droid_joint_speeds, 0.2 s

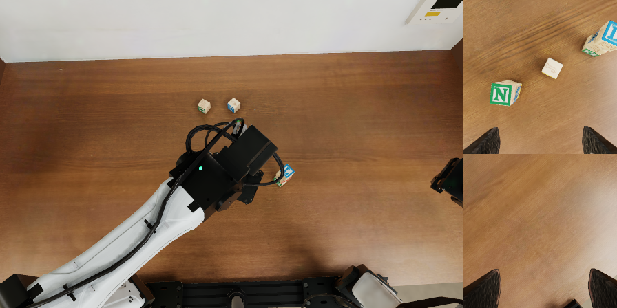R joints -44 71 78 -77 -2 -1, 193 -412 258, 26 -22 -94, -65 -76 0, 59. L joints -48 87 78 -60 -9 -20, 251 7 207, 35 -17 -92, -44 -90 0, 60. Camera 69 30 787, 37 -2 -93, -3 -100 1

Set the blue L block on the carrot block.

[0.00, 0.00, 0.00, 0.00, 0.00, 0.00, 0.40, 0.08, -0.19, -0.15, -0.07, -0.03, -0.10, 0.40]
